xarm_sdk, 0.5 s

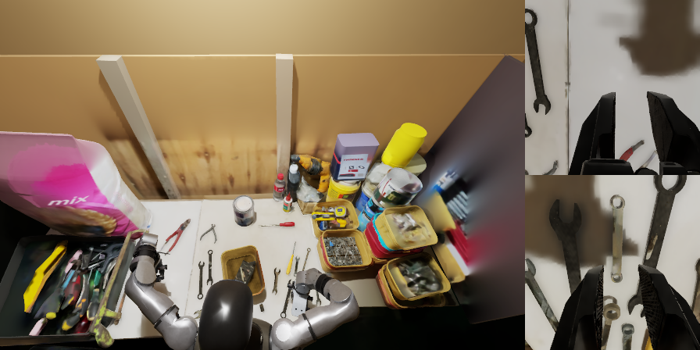R 161 -217 54, -12 2 -99, 20 98 0, 23. L 206 336 132, -18 -4 -98, -18 98 -1, 22. Camera -50 -61 1051, 66 0 -75, 3 -100 2
right.set_servo_cartesian([161.1, -217.3, 54.2, -179.9, -7.0, 168.5])
right.set_gripper_position(238)
left.set_servo_cartesian([206.1, 335.9, 131.9, -179.6, -10.4, -169.8])
left.set_gripper_position(222)

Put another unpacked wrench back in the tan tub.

right.set_servo_cartesian([162.0, -219.6, 14.8, -179.8, -5.6, 168.8])
right.set_gripper_position(235)
left.set_gripper_position(214)
